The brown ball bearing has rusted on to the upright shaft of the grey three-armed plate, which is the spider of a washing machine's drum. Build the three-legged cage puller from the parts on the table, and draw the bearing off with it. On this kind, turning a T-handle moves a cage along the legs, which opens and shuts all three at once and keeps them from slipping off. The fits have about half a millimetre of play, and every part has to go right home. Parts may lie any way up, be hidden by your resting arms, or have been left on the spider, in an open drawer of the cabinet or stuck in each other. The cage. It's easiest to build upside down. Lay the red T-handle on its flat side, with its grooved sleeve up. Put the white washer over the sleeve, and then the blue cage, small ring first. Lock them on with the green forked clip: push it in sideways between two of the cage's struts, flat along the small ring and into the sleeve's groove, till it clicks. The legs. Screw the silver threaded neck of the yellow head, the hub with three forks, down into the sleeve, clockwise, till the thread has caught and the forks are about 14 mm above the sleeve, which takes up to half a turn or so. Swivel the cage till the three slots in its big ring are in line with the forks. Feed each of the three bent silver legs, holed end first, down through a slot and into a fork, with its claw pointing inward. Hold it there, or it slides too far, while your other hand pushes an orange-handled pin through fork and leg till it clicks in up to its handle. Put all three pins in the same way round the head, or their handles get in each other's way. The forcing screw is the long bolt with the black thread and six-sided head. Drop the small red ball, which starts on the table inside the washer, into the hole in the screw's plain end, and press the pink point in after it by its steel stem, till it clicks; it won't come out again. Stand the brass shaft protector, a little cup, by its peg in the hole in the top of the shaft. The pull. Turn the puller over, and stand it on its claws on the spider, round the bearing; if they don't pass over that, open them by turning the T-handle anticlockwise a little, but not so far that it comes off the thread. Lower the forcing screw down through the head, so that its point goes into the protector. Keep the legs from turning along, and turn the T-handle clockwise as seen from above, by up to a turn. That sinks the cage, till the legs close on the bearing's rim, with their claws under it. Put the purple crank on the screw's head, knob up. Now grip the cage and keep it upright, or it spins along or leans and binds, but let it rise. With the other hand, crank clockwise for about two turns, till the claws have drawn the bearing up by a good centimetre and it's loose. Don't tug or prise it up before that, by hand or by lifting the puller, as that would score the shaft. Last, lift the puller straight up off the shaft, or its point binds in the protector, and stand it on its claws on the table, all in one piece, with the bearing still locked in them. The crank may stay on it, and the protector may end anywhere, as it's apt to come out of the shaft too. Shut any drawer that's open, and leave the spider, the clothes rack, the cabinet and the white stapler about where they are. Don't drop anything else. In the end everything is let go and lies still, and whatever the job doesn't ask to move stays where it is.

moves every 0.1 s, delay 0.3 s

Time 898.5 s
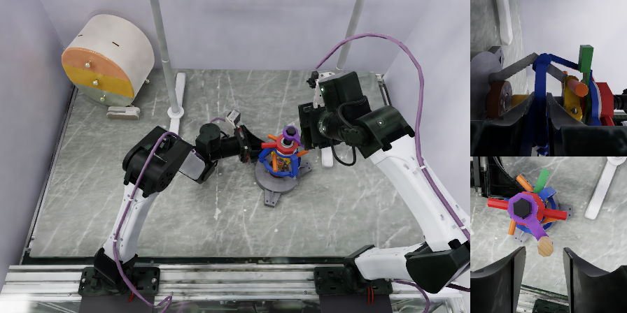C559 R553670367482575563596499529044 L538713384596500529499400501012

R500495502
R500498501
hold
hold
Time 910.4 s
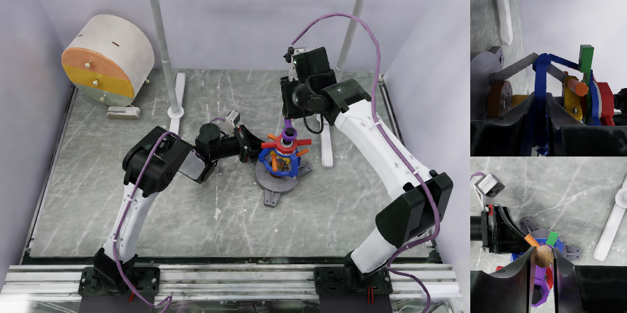C559 R543677393479572566596502528018 L538713384596500529499400501012

R524501485
R522501483500500497490
R521501481500500497490
R519501479500500497490
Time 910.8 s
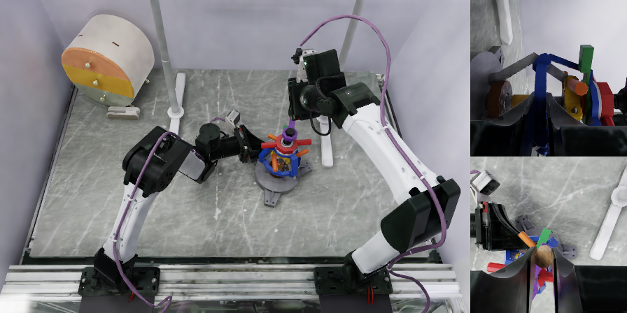C559 R547677392478571567596503528018 L538713384596500529499400501012

R518501477499500497490
R516501476499500497490 L500500500
R514501475499499497490
R513501473499499497490
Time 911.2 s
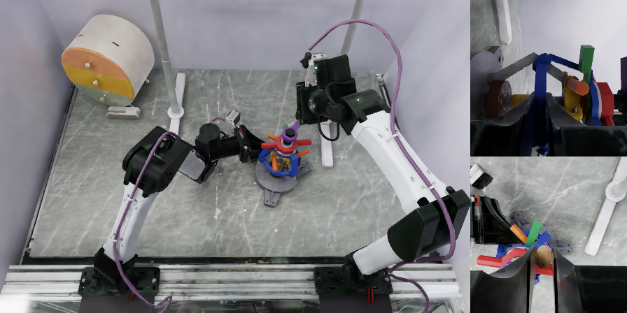C559 R551677389479570568596502528018 L538713384596499528499400501012

R511501471498499497490 L500500501
R509502471498500497490
R507502470498500497490
R504502469498500498490
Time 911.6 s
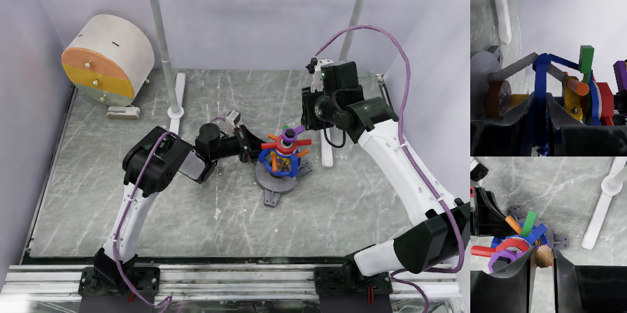C559 R554676385479570569596501528018 L538712384596499528499400500012

R502502468498500498490
R501502473497500498490
R500502474497501498490
R498502475497500499490 L500500501
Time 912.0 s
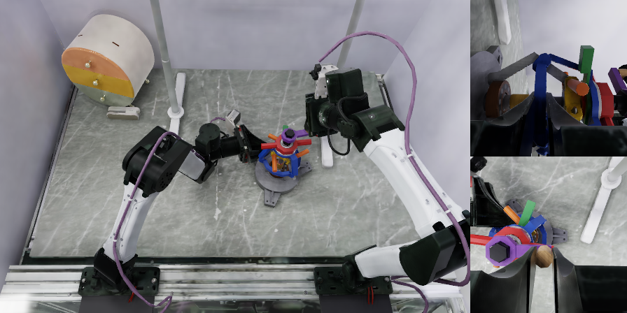C559 R556676380480569569596500528018 L538712384596499528499400500012

R497502474497500499490
R497502475497499499490
R496503475496499500490
R495503475496499500490
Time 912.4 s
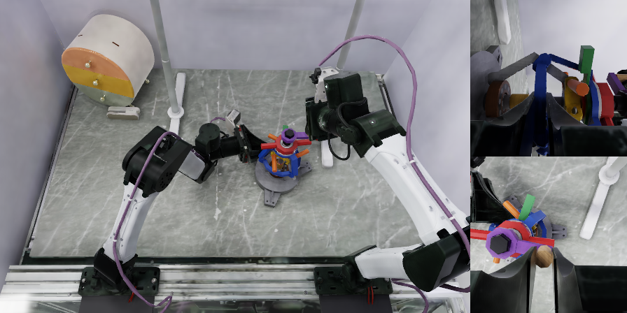C559 R556676378481569570596499527018 L538712384596499528499400500012

R493503473496499500490
R493503473496498500490
R493503475496498501490
R494503478496497501490
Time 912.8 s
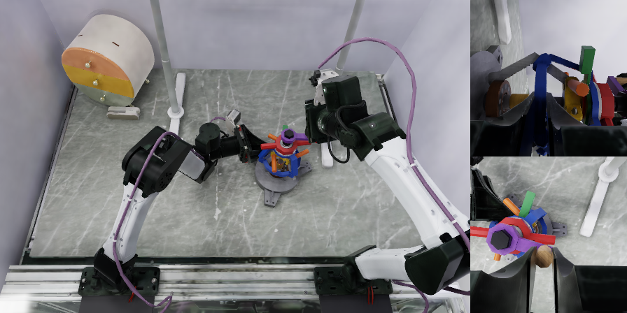C559 R555676376483569570597498526018 L538712384596499528499400500012

R495503479496497501490
R495503480496497501490
R495503480496497501490
R495503482496497501490
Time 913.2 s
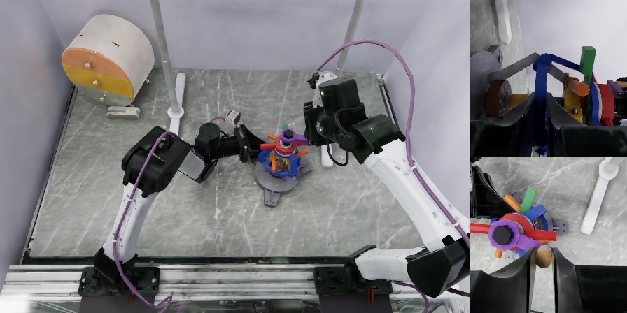C559 R555676375484569570597497525018 L538712384596499528499400500012

R497503488497499501490
R499502494
R501502497
R501502498
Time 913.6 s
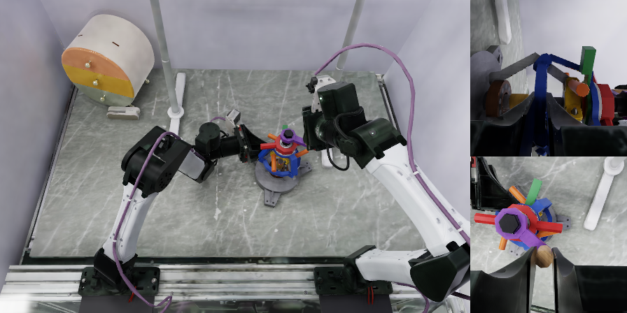C559 R554676371482570569596498528018 L538712384596500528499400500012

R501502498
R501502499
R501502499
hold
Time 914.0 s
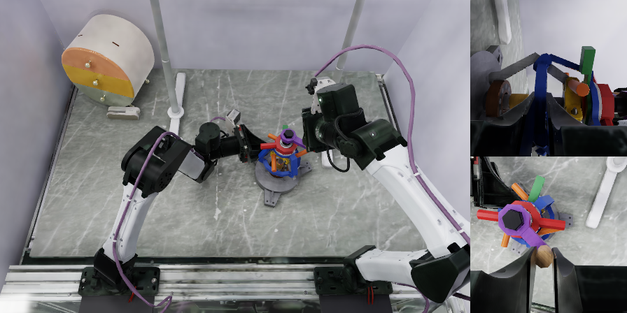C559 R553676370481571568596499527018 L538712384596500528500400500012

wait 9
R497501497 L501501501
R493501493 L502501501498500500490
R489501490 L502501501
R486502489 L502500501
R484502491 L502500501
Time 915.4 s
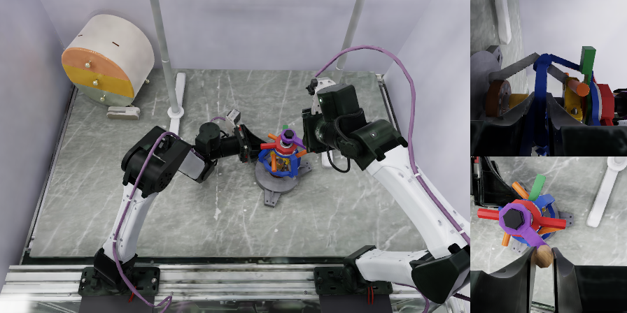C559 R553676369481571568596499527018 L538712384596500528499400500012

R484501494 L502500501
R483501495 L502500501
R481501497 L502500501
R480501500 L502500501
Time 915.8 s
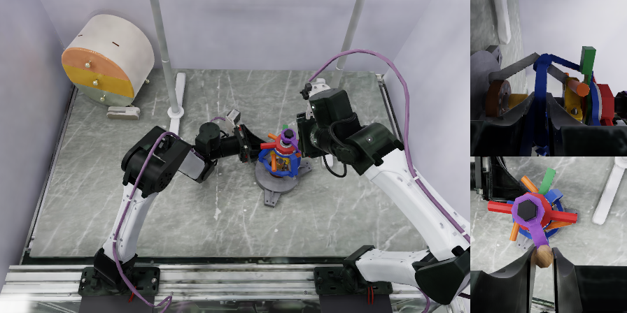C559 R549676366481571568596499528018 L538712384596499528499400501012

R479501502 L502500501
R478501504 L502500501
R477501506 L502500501
R476501509 L503500500
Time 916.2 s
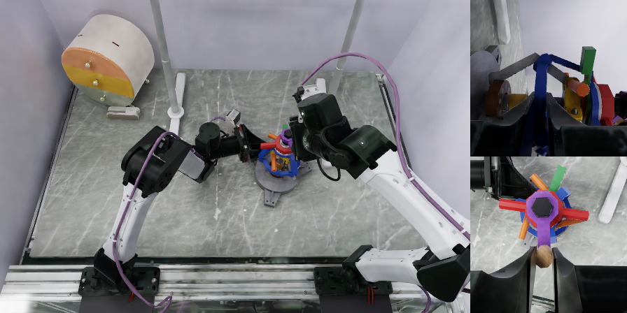C559 R545677364481571568596498528018 L538712384596499528499400501012

R475501511 L502500500
R476500513 L502500500
R476500516 L503500500
R476500518 L503500500
